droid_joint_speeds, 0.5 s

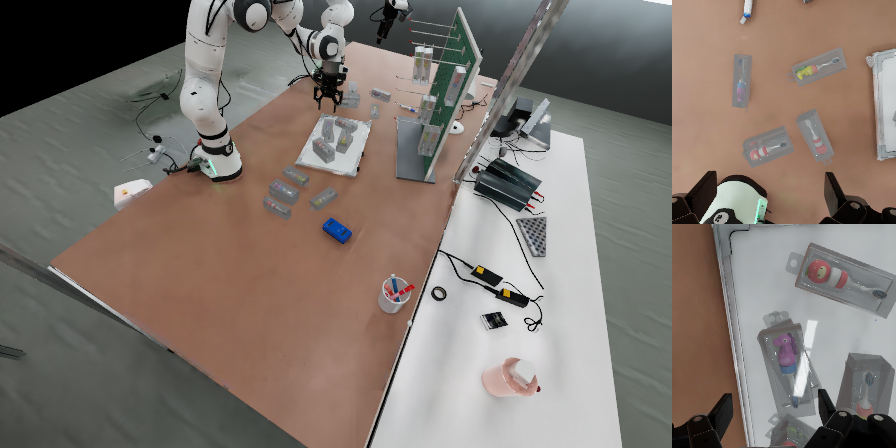R joints 38 24 30 -113 -22 119 -22, 249 -33 143, 5 -22 -97, 97 24 0, 76. L joints -4 -30 -14 -138 -9 99 -14, 328 398 346, -17 -1 -99, 2 -100 0, 89. Camera 851 -1152 876, -24 55 -80, 88 47 6

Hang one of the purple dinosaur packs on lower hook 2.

[0.01, 0.04, 0.00, 0.00, -0.06, 0.03, -0.07, 0.16, 0.00, 0.00, 0.00, 0.00, 0.00, 0.00, 0.00, 0.00]
